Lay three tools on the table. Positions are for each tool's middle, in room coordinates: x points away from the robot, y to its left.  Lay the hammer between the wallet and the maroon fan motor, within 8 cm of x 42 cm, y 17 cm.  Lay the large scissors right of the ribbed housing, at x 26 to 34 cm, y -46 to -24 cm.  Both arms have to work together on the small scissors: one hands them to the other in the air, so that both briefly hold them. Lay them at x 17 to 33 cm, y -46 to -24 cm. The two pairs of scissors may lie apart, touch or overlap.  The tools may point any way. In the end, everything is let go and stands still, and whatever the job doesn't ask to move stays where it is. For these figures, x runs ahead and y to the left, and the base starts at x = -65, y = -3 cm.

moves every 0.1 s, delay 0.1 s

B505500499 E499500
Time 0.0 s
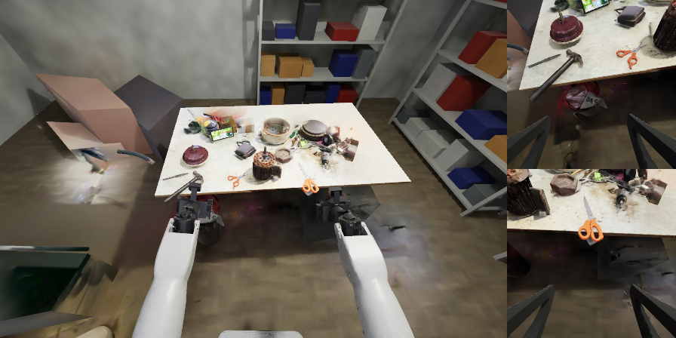C548 R584684361506564576599489501090e574650211 L442679366494561579599515496089e446649215 E500549

B510500500
B515500500
B518500500
B520500500
B520500500
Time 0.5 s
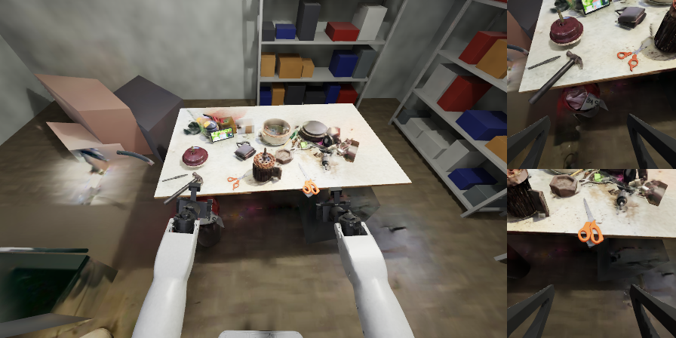C549 R589686361504564576599489503090e582652211 L447681363492561579599515498089e455651211 E500549

B520500500
B520500500
B520500500
B520500500
B520500500
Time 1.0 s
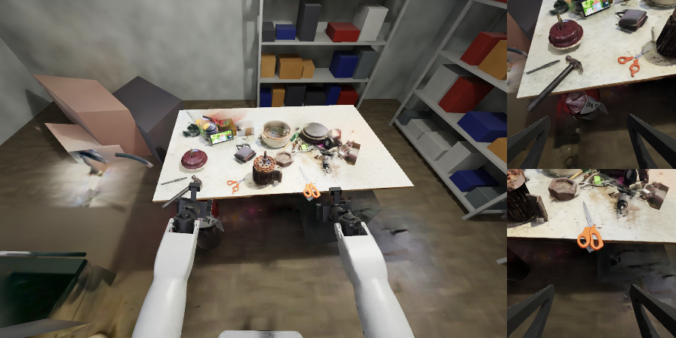C550 R583690361504564576599489503090e577655211 L441684363492561579599515498089e449655212 E500549

B520500500
B520500500
B519500500
B519500500
B519500500
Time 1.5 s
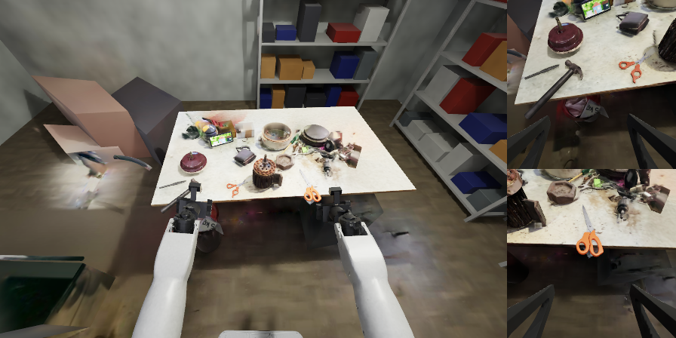C549 R585688359505564576599489503090e577653209 L443683362493561579599515497089e450653211 E500549

B520500500
B520500500
B520500500
B520500500
B520500500
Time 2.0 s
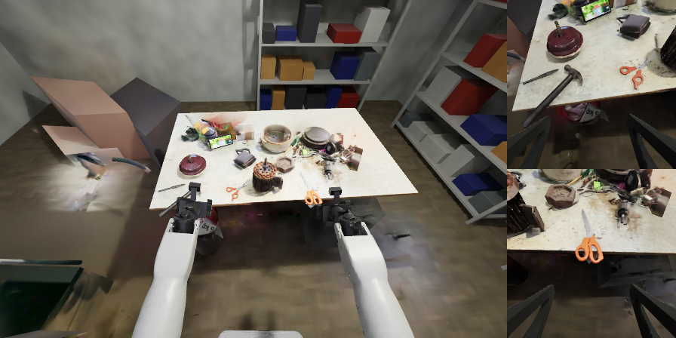C549 R584688362504564576599489503090e578653212 L442683364492561579599515498089e450653212 E500549

B520500500
B520500500
B520500500
B520500500
B520500500
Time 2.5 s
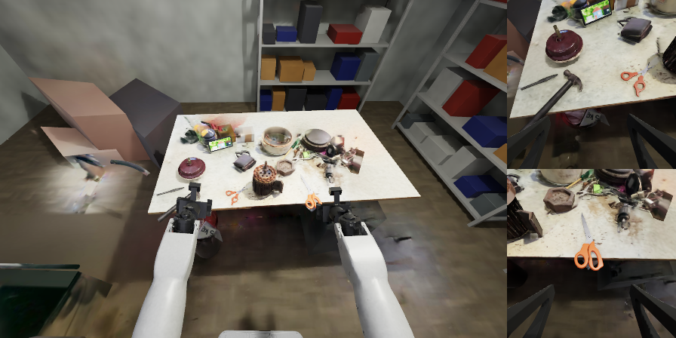C550 R582690358506564576599489501090e573655208 L440685362494561579599515496089e445655211 E500549

B520500500
B520500500
B519500500
B519500500
B519500500
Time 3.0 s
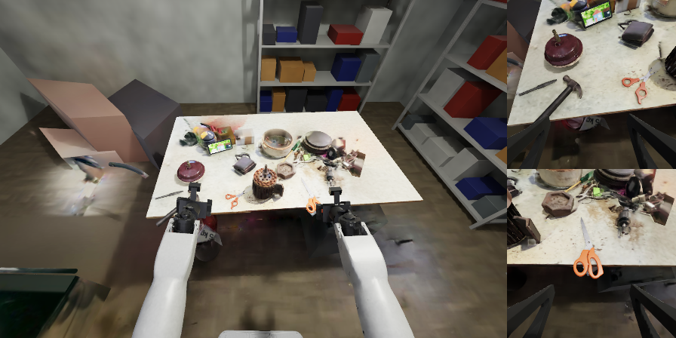C549 R586686363505564576599489503090e579652213 L444681366493561579599515498089e451651214 E500549

B520500500
B520500500
B520500500
B520500500
B520500500
